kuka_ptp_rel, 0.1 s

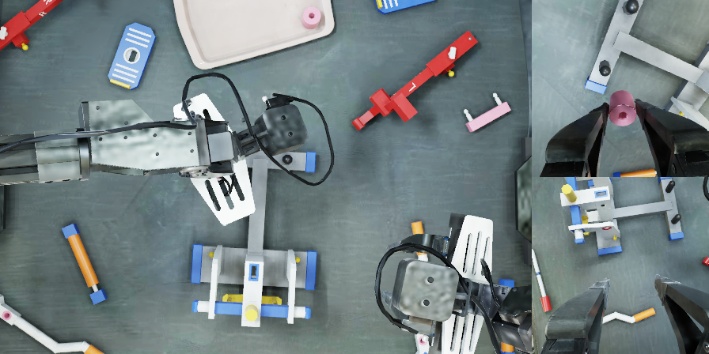R joints 25 -25 36 -26 50 50, -82 -148 205, 9 57 -81, 98 -18 -1, 43. L joints 8 14 8 -4 62 -15, 40 55 93, -5 -9 -99, -91 -39 8, 25. Camera 3 6 871, 3 -2 -100, 0 -100 2

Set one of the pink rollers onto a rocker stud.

R: PTP_REL {A1 1.26, A2 2.56, A3 -1.49, A4 -2.46, A5 1.63, A6 3.95}
R: GRIP(41.5)
L: PTP_REL {A1 -1.50, A2 0.26, A3 -1.59, A4 -0.21, A5 0.84, A6 -3.54}
L: GRIP(13.3)
